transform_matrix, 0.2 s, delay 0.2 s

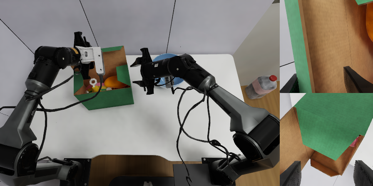R 340 33 284, 29 65 -71, -88 -11 -47, 57. L 409 201 312, 59 -20 -78, -81 -11 -58, 46. Camera 1 -3 862, 41 3 -91, 0 -100 -4
right matrix: 0.383 -0.877 0.291 0.340 -0.755 -0.114 0.646 0.033 -0.533 -0.467 -0.705 0.284; gripper: 0.057
left matrix: -0.033 -0.807 0.590 0.409 -0.974 -0.105 -0.199 0.201 0.222 -0.582 -0.782 0.312; gripper: 0.046

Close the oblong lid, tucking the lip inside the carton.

right matrix: 0.383 -0.877 0.292 0.340 -0.754 -0.114 0.647 0.034 -0.534 -0.468 -0.705 0.284; gripper: 0.058
left matrix: -0.010 -0.865 0.502 0.350 -0.971 -0.112 -0.212 0.192 0.239 -0.490 -0.838 0.292
